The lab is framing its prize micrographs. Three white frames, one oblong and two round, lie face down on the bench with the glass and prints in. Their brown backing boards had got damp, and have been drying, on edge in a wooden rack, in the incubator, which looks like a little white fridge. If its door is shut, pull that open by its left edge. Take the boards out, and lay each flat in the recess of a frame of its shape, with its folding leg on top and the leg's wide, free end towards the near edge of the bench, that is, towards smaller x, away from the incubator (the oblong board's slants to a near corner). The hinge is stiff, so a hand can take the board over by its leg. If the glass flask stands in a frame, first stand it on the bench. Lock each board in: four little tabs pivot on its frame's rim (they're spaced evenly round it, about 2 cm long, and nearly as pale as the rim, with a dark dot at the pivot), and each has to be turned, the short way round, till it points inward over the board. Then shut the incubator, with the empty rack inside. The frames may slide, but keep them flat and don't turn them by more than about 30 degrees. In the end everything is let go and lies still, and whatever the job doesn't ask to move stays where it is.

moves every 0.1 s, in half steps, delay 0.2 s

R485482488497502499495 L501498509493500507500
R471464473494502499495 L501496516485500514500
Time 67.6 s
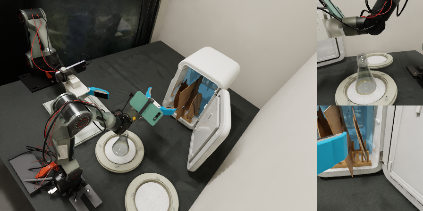C544 R552661423567512573574501432157 L472670396574498433434510426158

R457450458492502498490 L499492524478500521489
R447442453490502499493 L497486528473502522489
R450452458491502501500 L497482525474502519494
R447462453489502502492 L497480528472502520492
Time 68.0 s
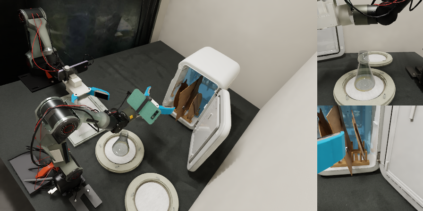C544 R548656419568515572573499431148 L473671399575499434434500425150

R444470448489500505492 L497476528471500521492
R448476455490500504500 L497476525474500519500
R444482453490498506492 L497478528473500522492
R439488449486498509492 L496482531470500524493
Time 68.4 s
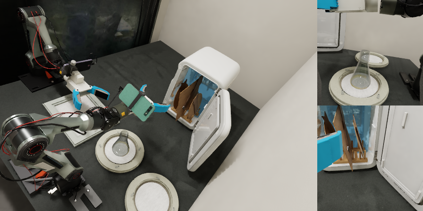C544 R540649411568519570572497431140 L473670403575499434435481426140

R448492455488498507495 L495484527473500522500
R446498456486496509492 L495484527473500522492
R441500452486496509492 L498482530472500523492
R448498459488496507500 L498484527474500519500
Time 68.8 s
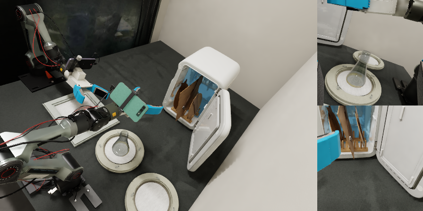C544 R531648403566527569573496432130 L473668408576499435439463430131

R447508458486496509492 L498484527472500520492
R445518454484496512492 L497484528472498520492
R449518457486496511500 L495482527474498519500
R448528455482496513492 L497482528472498520493
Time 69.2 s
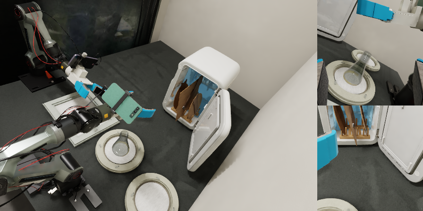C544 R523650396563537568575496434119 L473667412577500436446446435120

R446534456479494516492 L498484530472498520493
R448534459482494516500 L498486527474500519500
R448542459478494518492 L497486528472498520492
R447548458478494521492 L496484531469498522492
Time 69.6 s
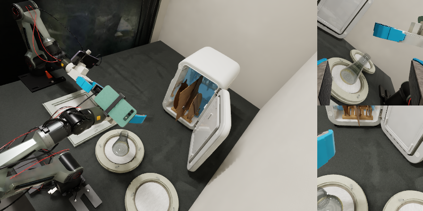C544 R514656389558549565577495436110 L473666417578499438454432443112

R458540463480496517500 L495486527472498520500
R458544463478496521492 L499486532469498522492
R456548464476496525493 L496484535466498524492
R457546466476496525492 L497484540461496527489
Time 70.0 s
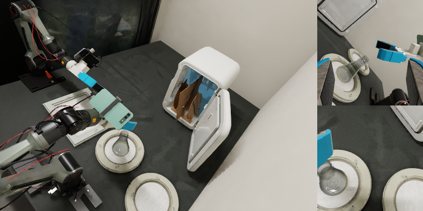C544 R506664383549563559579497438101 L473665421579499439463419454103

R463546471477496527494 L496484543460496530493
R477530482485498517500 L497486544460494530490
R487514491493498507500 L497486544459494528492
R494502499 L496488543459494528489
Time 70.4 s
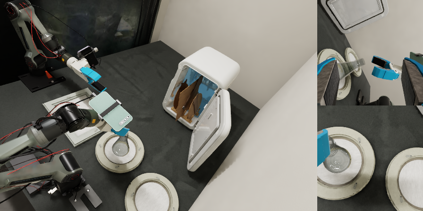C544 R501671378540576551579500439091 L473663428581499442478407471089

L497488544456494528492
L497486544456494528489
L497486544456492528492
L496486543458492527489
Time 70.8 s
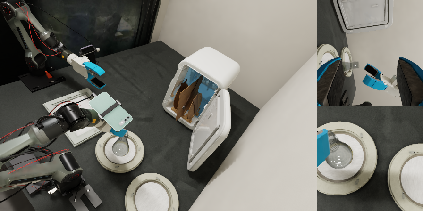C544 R499672377538578551580500440091 L473662435584500446494401492075

L498488542459492526492
L498492530471494518500
L497494525474496514493
L499492524475496513493
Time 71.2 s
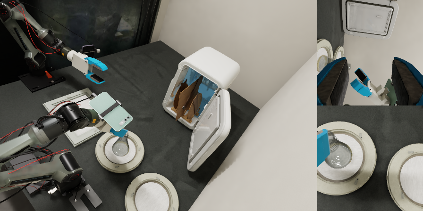C544 R499672377538578550580500440091 L473660442586500450508401514062

L498490523477496512500
L496486519478496509500
L497486518479496508495
L498490520479494508495
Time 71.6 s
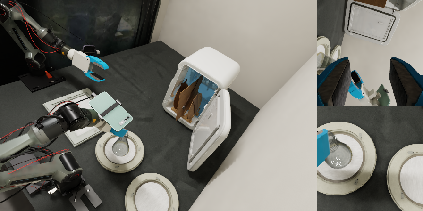C544 R499672377538577550580500440091 L473660445588501452516405526056

L498492520480494510500
L498492515485496507500
L499492513490496504500
L497492507
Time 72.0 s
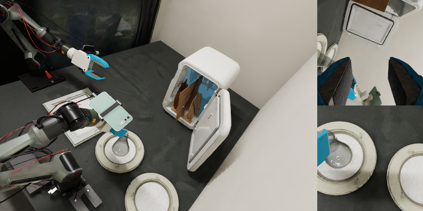C544 R499672377538578550580500440091 L473660448589501454519408535052

L498492504
L498494504
L498494504
L500494504
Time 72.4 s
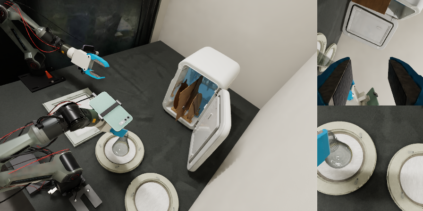C544 R499672377538578550580500440091 L473660449589501455520409537052

L500494504
L501496502
hold
hold
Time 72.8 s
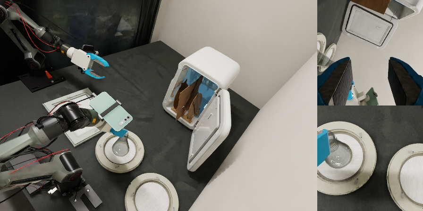C544 R499672377538578550580500440091 L473659449589501455520409537052

hold
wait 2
R511510495500504500500
R524520489500510500500
R540536484500514500500
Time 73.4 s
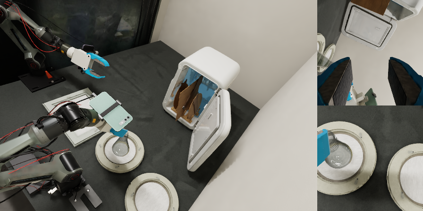C544 R500672377538578550580500440091 L473659449590501455520410538052

R547546484501518502500
R535532492502512499500
R531532500503508498500
R530532502503508498500
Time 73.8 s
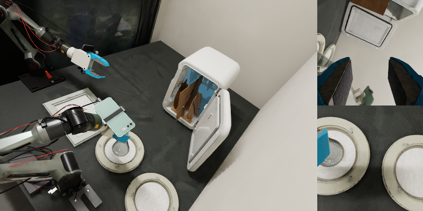C544 R505678374541579546575500433091 L473659449590501455520410538052

R525528503502506499500
R520526506
R517524508
R515524509
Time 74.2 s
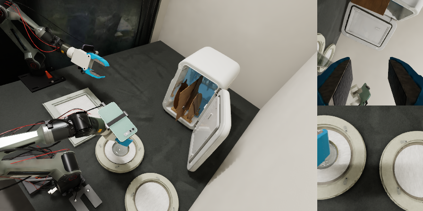C544 R508683374542579545572500431091 L473659449590501455520410538052

R511522510
R508514509
R506512510
R507514507
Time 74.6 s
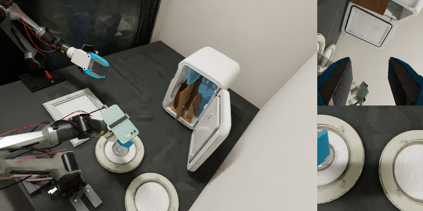C544 R510686375543579544572500430091 L473659449590501455520410538052

R508516509
R509518506
R504512507
R503506505
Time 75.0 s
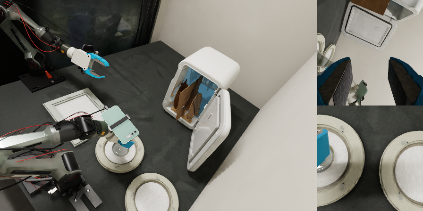C544 R511688376543579544572500430091 L473659449590501455520410538052

R502502503
R503502501
R503502501
hold
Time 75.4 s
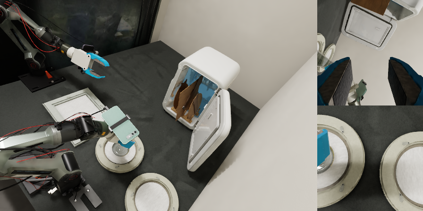C544 R511689376543579545572500431091 L473659449590501455520410538052

hold
hold
R503500501501500497460
R502500499501500497460
R500500500500500500460
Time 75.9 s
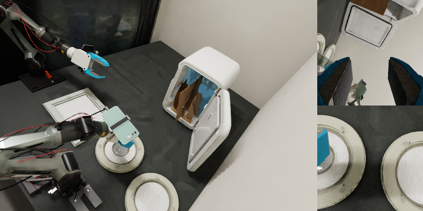C544 R511689376543578545572501431084 L473659449590501455520410538052

R500498500500500500465
R500498500500500500478
R500498500500500500483
R500498500500500500483
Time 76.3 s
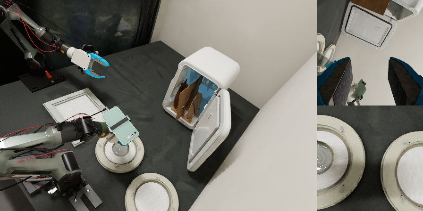C544 R511690376543578545572501430040 L473659449590501455520410538052

R500498500500500500483
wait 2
R500482500
R500468500
R505450508
R512438516502500496490
R523444540502496496490
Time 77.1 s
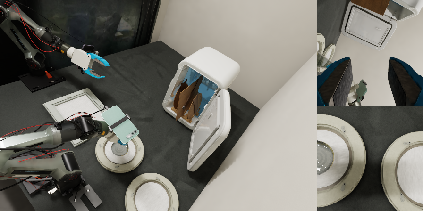C544 R511688376542579545572501431040 L473659449590501456520410538052

R530456562502492496490
R526472557502492499490
R532476565505494497490
R535478575504492495490
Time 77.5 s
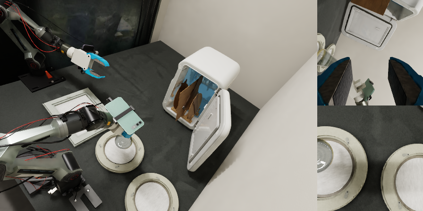C544 R513681382540579546574500433040 L473659449590501456520410538052

R537476588506490494490
R537472592506490494490
R535474596506490494490
R531476594506490494490
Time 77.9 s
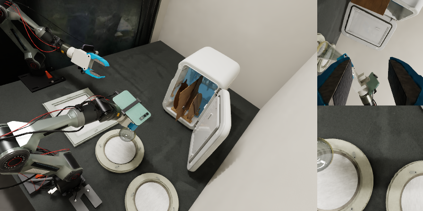C544 R517680393537580547578501437040 L473659449590501456520410538052

R529476595506490494490
R525476595506490494490
R522476595507490496490
R519478597507490496490
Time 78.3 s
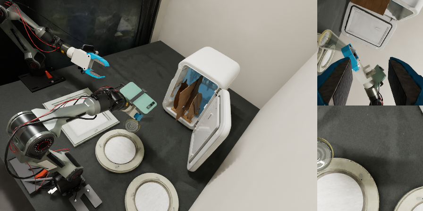C544 R520679407534580549582501442040 L473659449590501456520410538052

R517478598507490496490
R513480599507490496490
R510478598507490496490
R506480600507490496490
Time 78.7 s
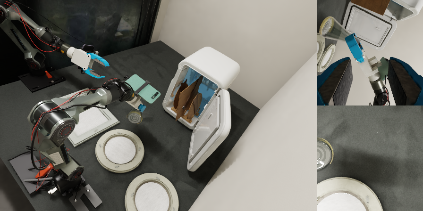C544 R522679421531580551585501448040 L473659449590501456520410538052

R505480598507490496490
R502482596507490496490
R497482596507488496490
R495482593507490496490
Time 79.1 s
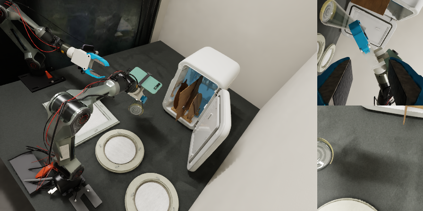C544 R523679436528580554588501453040 L473659449590501456520410538052

R491484594505490497490
R486486594503490498490
R486486590503490498490
R482488587503490498490
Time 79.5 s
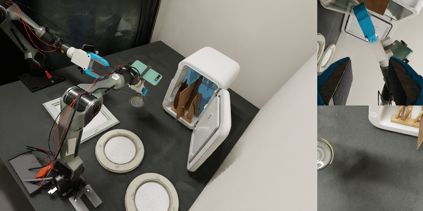C544 R522679451525579556591501459040 L473659449590501456520410538052

R479488587503490498490
R476488586503490498490
R475490587503490498490
R475490587503490498490
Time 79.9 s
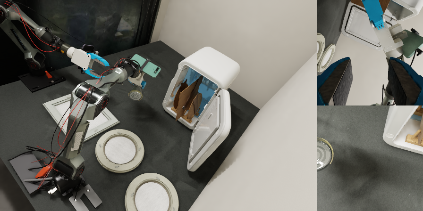C544 R519679465522579558593501464040 L473659449590501456520410538052

R478490573504492500490
R481502559504494500490
R485512547503494498490
R490506532503496498490
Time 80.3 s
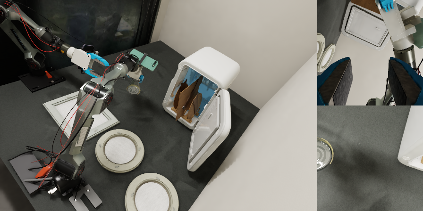C544 R515681478518579559595501470040 L473659449590501456520410538052

R496508519
R500506514506500498490
R501504513508500497490
R501500513508500497490
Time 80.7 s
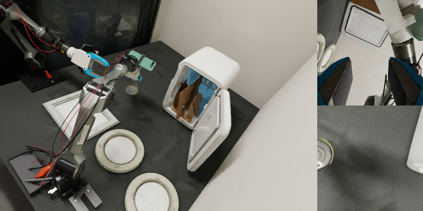C544 R513687482517580558596501471040 L473659449590501456520410538052

R500498512508500497490
R499496513508498497490
R499496513508498497490
R499494513508498497490
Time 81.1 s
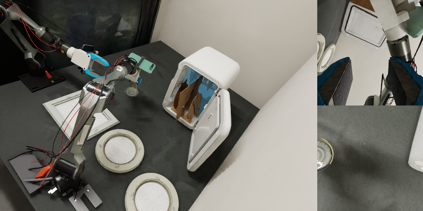C544 R514690481517580558596501471040 L473659449590501456520410538052

R501492513508500497490
R501492513508500497490
R500488512508500497490
R499486513506500498490
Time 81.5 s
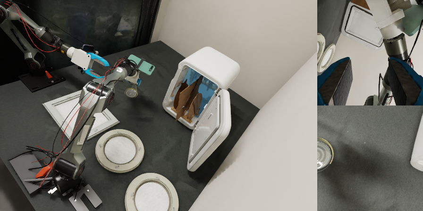C544 R513692482517579558596501471040 L473659449590501456520410538052

R498488511
R498488508
R498488508
R496486509
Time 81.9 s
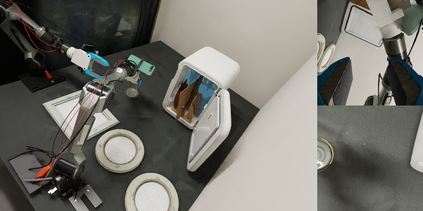C544 R514692482518579559596500471040 L473659449590501456520410538052

R498488508
R500488507
R502490506
R500490504
R500492504
R499494503
R500494500
R500496500
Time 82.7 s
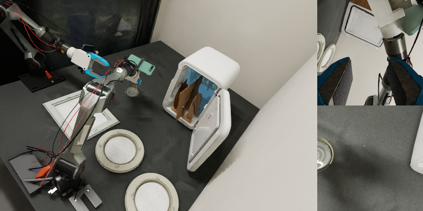C544 R514692483518578560596501471040 L473659449590501456520410538052

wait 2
R500500500502500499514
R500502500502500499505
R499502498500500500533
R496512493496498500528
R495520489494498502517
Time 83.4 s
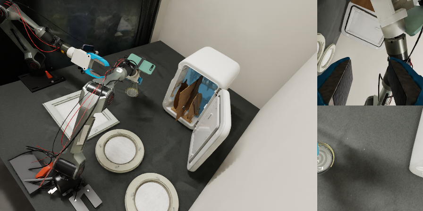C544 R514690484519576562596501471047 L473659449590501456520410538052

R495520489494498502500
R495522489494498502500
R495520489494500502500
R496518490494500502500
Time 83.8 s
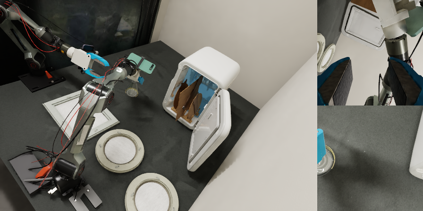C544 R514689485519576563596501471075 L473659449590501456520410538052

R495498482
R493478474
R491452463
R488428458
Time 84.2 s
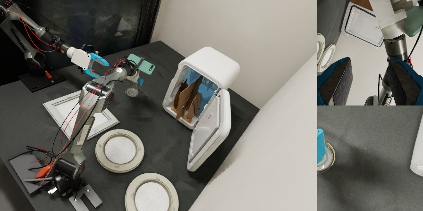C544 R513690483518577561596501471075 L473659449590501456520410538052

R493422452
R498426449501502497500
R525450442504508488495
R550468433507512481495
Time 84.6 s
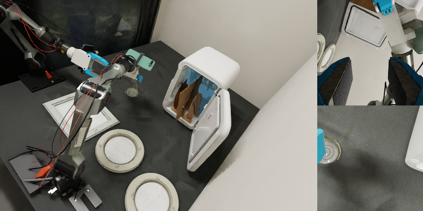C544 R510679477517577562596501472075 L473659449590501456520410538052

R573486435512514478491
R585490439516514473494
R582488450519512474500
R579486453521510473493
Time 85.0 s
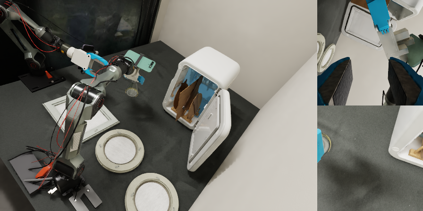C544 R516675466526574563595493468066 L473659449590501456520410538052

R578484451521508473493
R578484451521508473500
R577484449522508474493
R577484449521506473493
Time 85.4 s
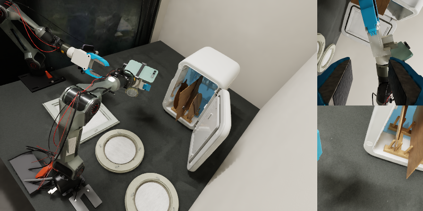C544 R527676456539564567591484462059 L473659449590501456520410538052

R574482448521506473500
R574482448520504476493
R571482448521504477494
R567484448522504479500
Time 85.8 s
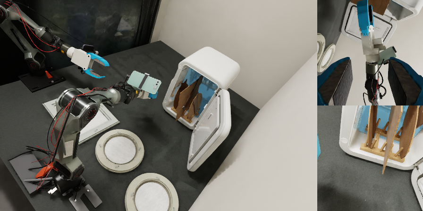C544 R539677446549552570587476457051 L473659449590501456520410538052

R567486448522504482493
R567488448522504482493
R567494448520504483500
R562504449520502487493
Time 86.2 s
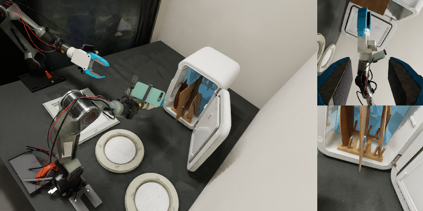C544 R550675437557539573582472451043 L473659449590501456520410538052

R555506453520502490493
R545504459519502493500
R536502468515500493500
R525500480511500495500
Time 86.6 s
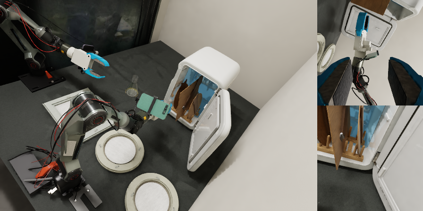C544 R561676428561528574579471446035 L473659449590501456520410538052

R520502483510498496500
R515504486511498498500
R516506485509500499500
R515506486509500499500
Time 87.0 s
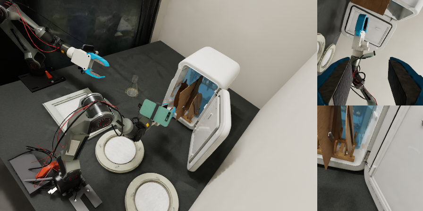C544 R566676424563522575577471444035 L473659449590501456520410538052

R513504487507500500500
R511504488507498500500
R511504488507498500500
R510504489507498500500
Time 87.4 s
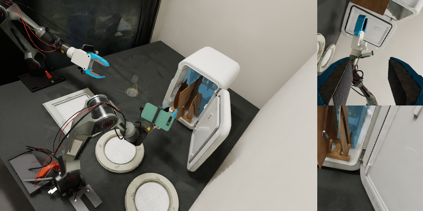C544 R568676421563519575577473442035 L473659449590501456520410538052

R506502494506500498500
hold
hold
hold
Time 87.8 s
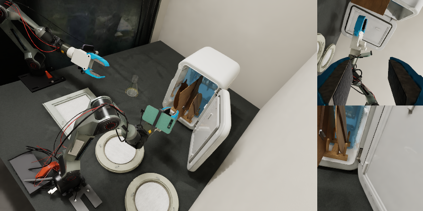C544 R569677420563517576577474442035 L473659449590501456520410538051

R502504499
R502504499
hold
hold
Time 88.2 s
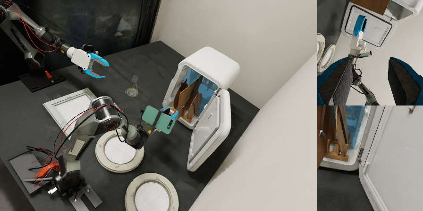C544 R569677420563516576577475442035 L473659449590501456520410538051

hold
hold
R515502512
R527504528
R537504543
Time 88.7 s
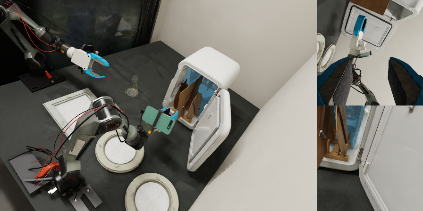C544 R569677420563515576577475441035 L473659449590501456520410538051

R538504549
R530506547
R518506531
R515504528
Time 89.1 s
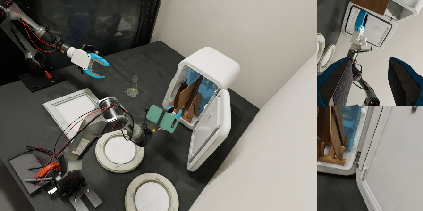C544 R576678425564515576576475440035 L473659449590501456520410538051

R516502525
R515502528
R513502525
R508502521
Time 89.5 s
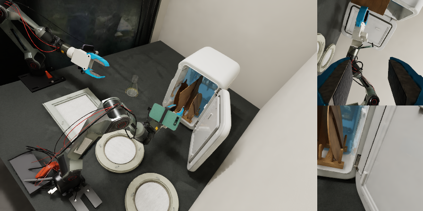C544 R579679428564515575576474441035 L473659449590501456520410538051

R508502521
R508502521
R509502522
R507500519
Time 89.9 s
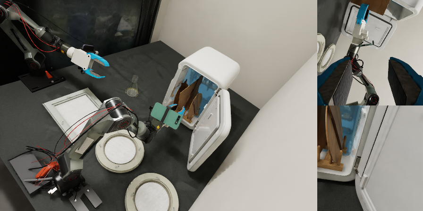C544 R581679431564515575576474441035 L473659449590501456520410538051

R504500514
R500498512
R499498510
R499498510
